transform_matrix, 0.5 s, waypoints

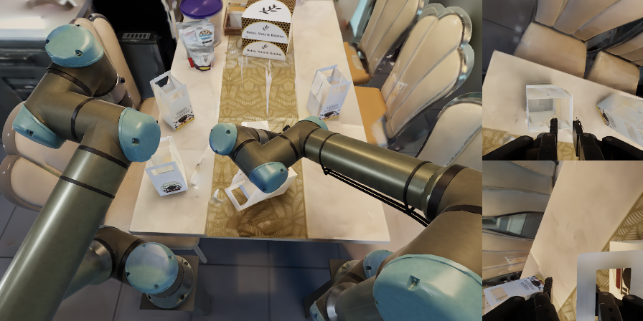R 370 -77 207, 40 -61 -68, -38 57 -73, 41. L 323 361 361, 26 8 -96, 93 26 27, 19. Camera -146 49 942, 53 3 -85, 3 -100 -2
right matrix: -0.831 -0.381 0.405 0.370 -0.556 0.566 -0.609 -0.077 0.003 -0.732 -0.682 0.207; gripper: 0.041
left matrix: -0.270 0.927 0.260 0.323 0.963 0.259 0.077 0.361 0.004 0.271 -0.962 0.361; gripper: 0.019

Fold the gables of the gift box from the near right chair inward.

right matrix: -0.831 -0.381 0.405 0.375 -0.556 0.565 -0.609 -0.085 0.003 -0.732 -0.682 0.207; gripper: 0.040
left matrix: -0.271 0.927 0.260 0.323 0.963 0.259 0.078 0.361 0.005 0.271 -0.963 0.361; gripper: 0.020
